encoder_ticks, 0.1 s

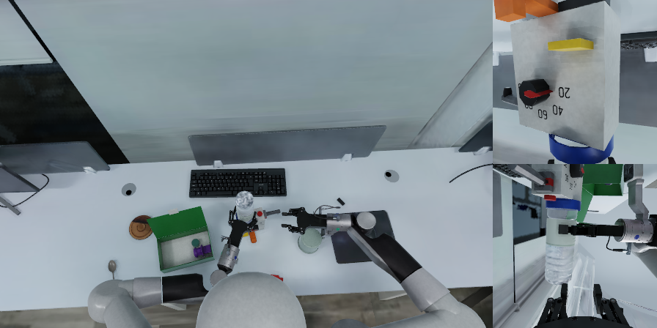R joints 50 76 -64 -101 -113 9 -54, 396 -136 256, 16 97 -19, -99 15 -6, 33. L joints -50 37 97 -111 136 16 -63, 457 6 185, 93 -37 1, 37 93 0, 68. Camera 55 -5 1252, 50 0 -87, -4 -100 -2
2614,2916,1324,902,757,2151,1436,33,1480,2468,3154,780,3595,2231,1336,68

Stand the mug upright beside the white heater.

2675,2901,1341,931,700,2079,1349,34,1496,2506,3173,719,3630,2224,1305,69
